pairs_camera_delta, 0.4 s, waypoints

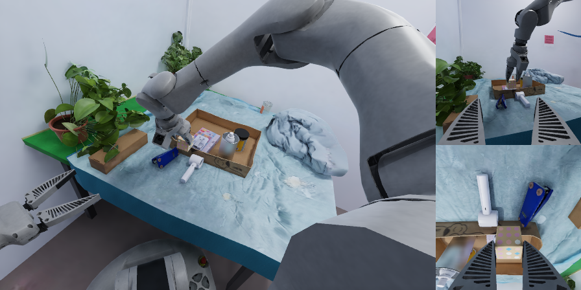R -151 -23 763, 3 31 95, -92 -36 14, 56. L -377 113 490, 55 -43 72, 81 48 -33, 110. Base. Head -24 41. Camera 632, 20 -76 -61

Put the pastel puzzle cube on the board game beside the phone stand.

R: position x=+2 y=-9 z=-6 grip=-6 | L: position x=+0 y=+0 z=+0 rotation rx=+0.1 ry=-0.1 rz=+0.0 grip=-1 | base forward=+0 left=+0 turn_left=+0.0 | head pan=+0.0 tilt=-0.1
